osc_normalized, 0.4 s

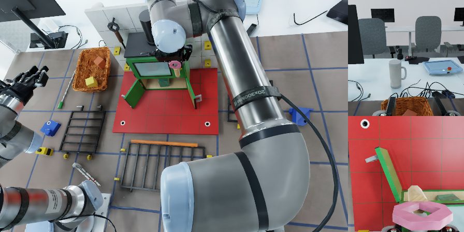R 629 -75 294, -1 0 -100, -1 100 0, 34. L 579 476 365, 97 -2 -26, -3 -100 0, 46. Camera 160 -198 895, 37 18 -91, 7 -98 -16

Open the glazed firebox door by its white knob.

[0.000, -0.002, -0.001, 0.000, 0.000, 0.000, 0.99, 0.000, 0.000, 0.000, 0.000, 0.000, 0.000, -0.04]
